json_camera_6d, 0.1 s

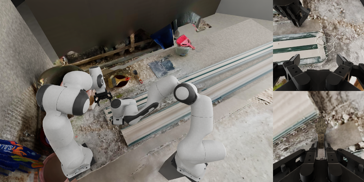R -131 247 1259, 1 51 86, -100 -1 1, 14. L -260 106 1248, 13 84 53, -95 25 -17, 85. Camera 1215, 0 -54 -84
{"right": {"position": [-0.131, 0.247, 1.259], "rotation": [-0.020, 0.862, -0.507, -1.000, -0.014, 0.014], "gripper": 0.014}, "left": {"position": [-0.260, 0.106, 1.248], "rotation": [0.278, 0.479, -0.833, -0.952, 0.253, -0.173], "gripper": 0.085}}

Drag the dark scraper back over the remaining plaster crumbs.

{"right": {"position": [-0.143, 0.251, 1.261], "rotation": [0.109, 0.862, -0.496, -0.994, 0.093, -0.057], "gripper": 0.000}, "left": {"position": [-0.260, 0.106, 1.248], "rotation": [0.279, 0.479, -0.833, -0.952, 0.254, -0.173], "gripper": 0.085}}
